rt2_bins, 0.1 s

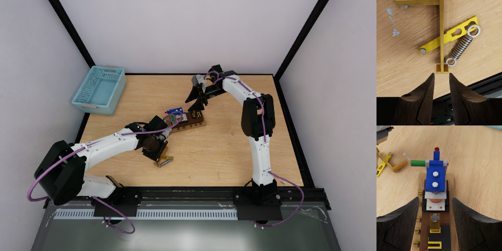R 402 -6 151, -26 93 -25, 96 26 0, 48. L 166 145 57, 14 -17 -98, -50 -86 8, 21. Camera -119 -3 849, 50 0 -86, 0 -100 0

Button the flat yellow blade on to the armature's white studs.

0 128 128 128 128 128 128 116 130 126 125 126 127 128 198
